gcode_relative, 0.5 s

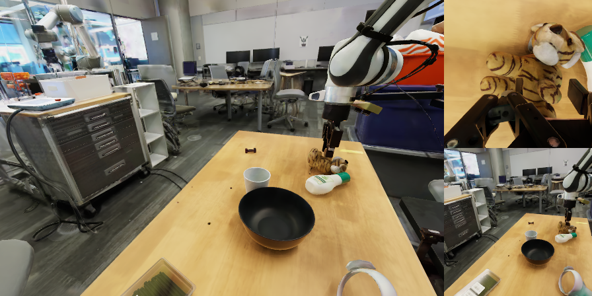R 417 -341 74, 1 14 -99, -17 98 13, 50. Camera 482 349 394, 40 -81 -43, -90 -42 -5

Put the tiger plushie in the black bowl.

G91 G1 X0.2 Y0.2 Z0.7 A-0.2 B-0.3 C0.2 S50.3
